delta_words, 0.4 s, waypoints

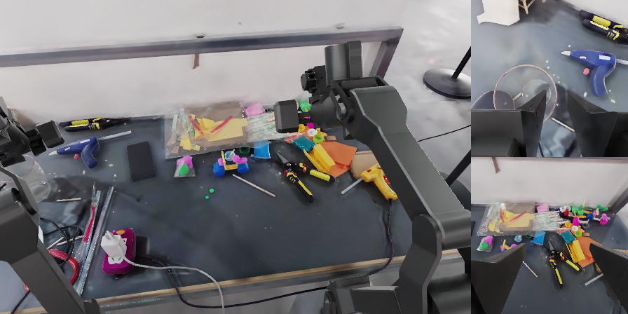R 161 429 513, -11 66 74, 99 -2 16, 86. L -527 566 516, -26 88 39, 82 -1 57, 25. Camera 699, 0 74 67, 100 0 0

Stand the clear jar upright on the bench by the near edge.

R right 0 L left 5 down 35 away 6 tipaway 0 open 1
